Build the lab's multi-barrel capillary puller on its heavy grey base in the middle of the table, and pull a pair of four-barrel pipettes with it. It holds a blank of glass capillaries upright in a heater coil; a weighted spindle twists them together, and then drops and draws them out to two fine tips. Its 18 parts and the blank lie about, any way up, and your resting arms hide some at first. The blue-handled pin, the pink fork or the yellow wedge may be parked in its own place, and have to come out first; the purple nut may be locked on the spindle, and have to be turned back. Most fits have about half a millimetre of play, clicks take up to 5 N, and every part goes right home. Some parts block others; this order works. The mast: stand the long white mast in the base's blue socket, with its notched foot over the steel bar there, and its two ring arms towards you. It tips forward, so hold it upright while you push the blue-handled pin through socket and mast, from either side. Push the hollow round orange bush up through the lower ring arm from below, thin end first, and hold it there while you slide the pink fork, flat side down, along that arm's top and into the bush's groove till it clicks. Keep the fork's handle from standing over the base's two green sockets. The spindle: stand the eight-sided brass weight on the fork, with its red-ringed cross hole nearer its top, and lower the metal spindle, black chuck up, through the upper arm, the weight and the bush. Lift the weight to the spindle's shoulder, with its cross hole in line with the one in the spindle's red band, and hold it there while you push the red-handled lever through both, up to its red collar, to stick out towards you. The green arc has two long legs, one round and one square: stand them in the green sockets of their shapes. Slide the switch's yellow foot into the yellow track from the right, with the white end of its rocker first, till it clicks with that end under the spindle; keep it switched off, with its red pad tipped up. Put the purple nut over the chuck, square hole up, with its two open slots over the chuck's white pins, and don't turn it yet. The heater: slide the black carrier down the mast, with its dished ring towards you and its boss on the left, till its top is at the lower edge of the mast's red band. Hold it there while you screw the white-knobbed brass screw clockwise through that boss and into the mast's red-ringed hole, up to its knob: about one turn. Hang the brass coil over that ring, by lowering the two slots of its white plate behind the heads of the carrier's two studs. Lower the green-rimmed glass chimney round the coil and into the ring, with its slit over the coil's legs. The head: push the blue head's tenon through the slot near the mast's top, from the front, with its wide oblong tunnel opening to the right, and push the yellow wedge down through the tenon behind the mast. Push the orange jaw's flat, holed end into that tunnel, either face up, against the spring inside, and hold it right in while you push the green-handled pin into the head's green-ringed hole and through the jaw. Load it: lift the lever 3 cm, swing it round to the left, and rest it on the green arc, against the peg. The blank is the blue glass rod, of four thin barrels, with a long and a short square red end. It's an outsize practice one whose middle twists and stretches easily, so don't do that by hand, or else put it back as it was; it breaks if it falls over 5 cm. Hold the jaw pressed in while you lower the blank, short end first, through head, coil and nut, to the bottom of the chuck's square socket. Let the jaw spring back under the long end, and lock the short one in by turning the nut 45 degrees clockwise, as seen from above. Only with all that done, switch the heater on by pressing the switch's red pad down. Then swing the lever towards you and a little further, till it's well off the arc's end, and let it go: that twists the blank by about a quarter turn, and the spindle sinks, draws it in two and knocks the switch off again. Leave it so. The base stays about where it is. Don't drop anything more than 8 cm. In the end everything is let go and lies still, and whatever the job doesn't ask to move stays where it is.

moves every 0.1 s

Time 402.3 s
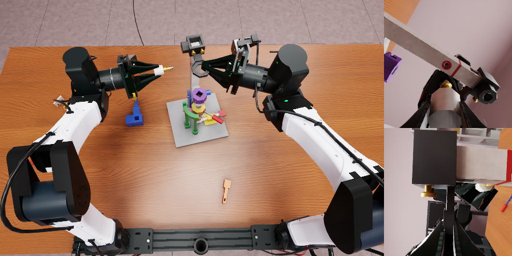C568 R506613336404499527501600507008 L479630343597501524488415552023

R500506500
R500505500
R499505500
R500505500
R500504500
R500504500
R499504500
R500504500
R500504500
R500504500
R500504500
R500504500
R500503500
R500502500
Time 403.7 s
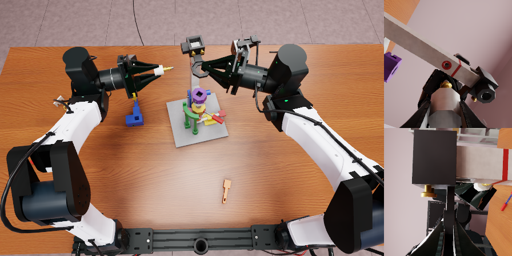C568 R506614336404500527501600505008 L479630343597501524488415552023

R499502500
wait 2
R500499500501500500494
R500495500501501500494
R501493500502501501494
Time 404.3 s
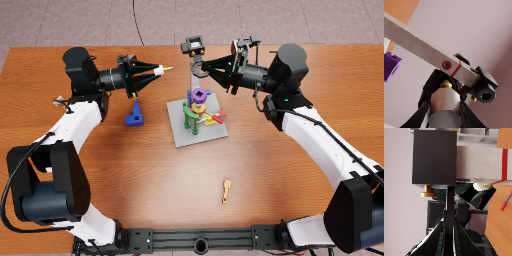C568 R506614336404500526502600505008 L479630343597501524488415552023

R501490501503502501494
R502488501503503501494
R502485501504503501494
R502482501505504501494
R503479501506504501494
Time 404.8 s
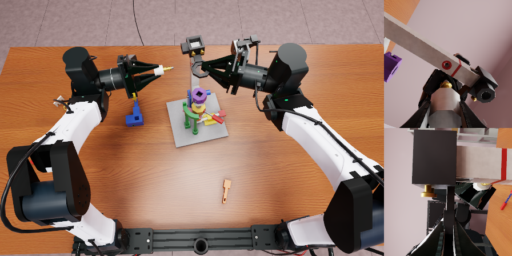C568 R506614336404501526502600504008 L479630343597501524488415552023

R503477501507505501494
R503477501506505501494
R503476501506505501494
R503477501507505501494
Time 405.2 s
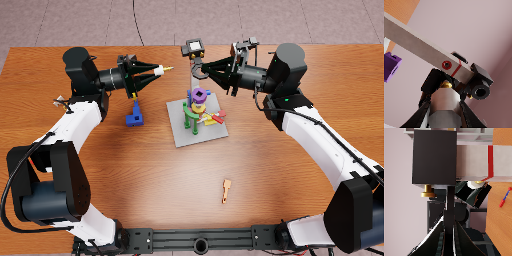C568 R506616336404503526503600500008 L479630343597501524488415552023

R503479501507506501494
R503479502507506501494
R503482502508506502494
R503484502508507502494
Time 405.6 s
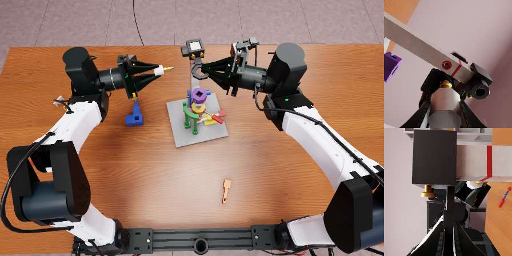C568 R506616336404503526503600500008 L479630343597501524488415552023

R503488502508507502494
R504490502508507502494
R503491502507507502494
R503492503506506502494
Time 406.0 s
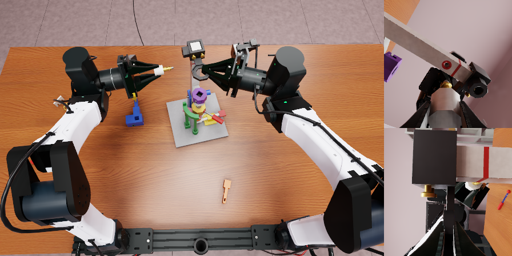C568 R506617336404502528503600503008 L479630343597501524488415552023

R503495503505505501494
R503497503503504501494
R503498503503504501494
R503501503503505501494
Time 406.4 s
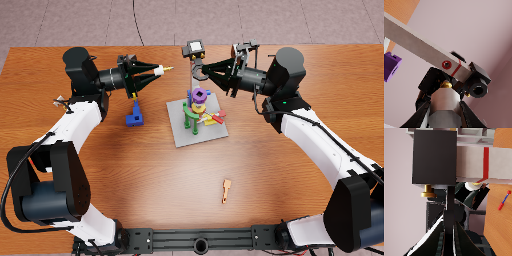C568 R506617336404501527502600504008 L479630343597501524488415552023

R503504503503505500494
R503506503503505500494
R502508503503505500494
R502511503504506500494
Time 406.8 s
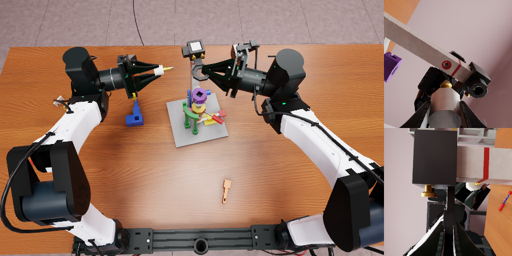C568 R506617336404500528501600505008 L479630343597501524488415552023

R502513504504506500494
R503516504503506500494
R503518504503506499494
R500500500500500500493
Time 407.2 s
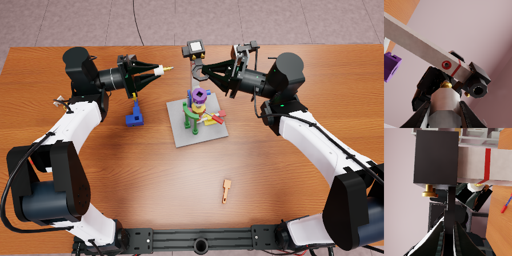C568 R506617336404498528499600506008 L479630343597501524488415552023

hold
hold
hold
hold
R500500500500500500493
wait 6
R500498500497500498493
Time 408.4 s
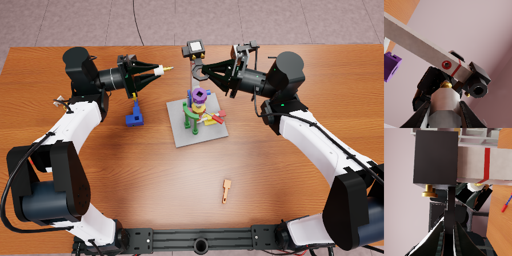C568 R506618336404499528500600503008 L479630343597501524488415552023

R500496500494500497493
R500490500496501498493
R500486499497501499493
R501488498
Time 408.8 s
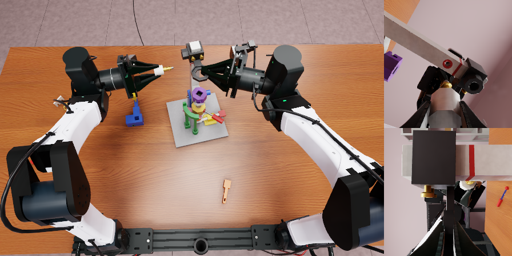C568 R506619337404505527504600497008 L479630343597501524488415552023

R501490498498501501493
R501493498500501502493
R501495498502501502493
R501498498502501502493
